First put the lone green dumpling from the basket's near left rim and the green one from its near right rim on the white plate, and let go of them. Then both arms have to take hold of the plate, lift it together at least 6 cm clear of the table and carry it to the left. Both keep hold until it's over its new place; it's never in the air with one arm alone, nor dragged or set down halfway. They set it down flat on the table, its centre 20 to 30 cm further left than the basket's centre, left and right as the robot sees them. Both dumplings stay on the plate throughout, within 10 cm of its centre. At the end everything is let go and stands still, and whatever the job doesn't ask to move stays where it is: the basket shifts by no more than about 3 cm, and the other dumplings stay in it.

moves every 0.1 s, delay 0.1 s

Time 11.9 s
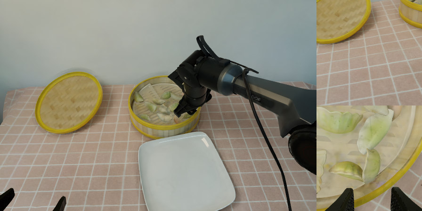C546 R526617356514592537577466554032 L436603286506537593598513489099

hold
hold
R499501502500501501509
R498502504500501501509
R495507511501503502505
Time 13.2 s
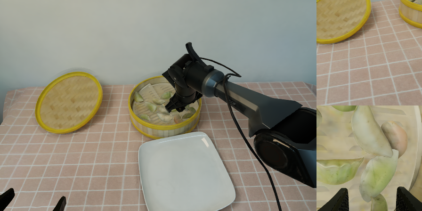C546 R521624366513591539581468548041 L436603286506537593598513489099

R505513499496501499500
R504509499497501499500
R504507499497501500500
R504506499497501500500
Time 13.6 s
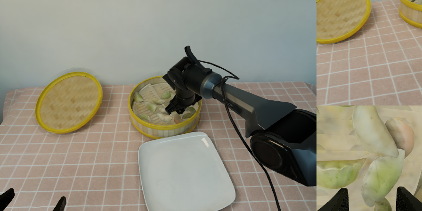C546 R521626366514592537582468548041 L436603286506537593598513489099

R504506498
R504506498
R504506498
R504505499
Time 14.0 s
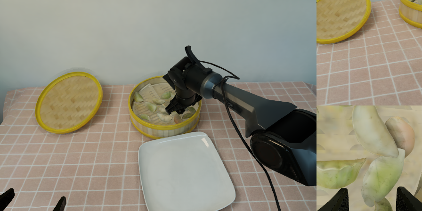C546 R521627366513592537582469548041 L436603286506537593598513489099

R502504499
hold
hold
hold
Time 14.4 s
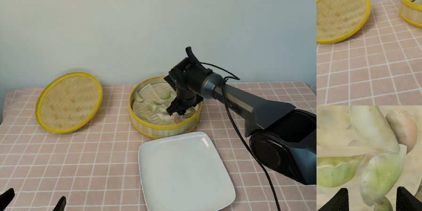C546 R522628365514593535582470548041 L436603286506537593598513489099

hold
R501500500
R502501500
R503501500500500499500
R504501499
R504501497499500499500
R505501495
R506501494
R506502493499500498500
R505501495499500499493
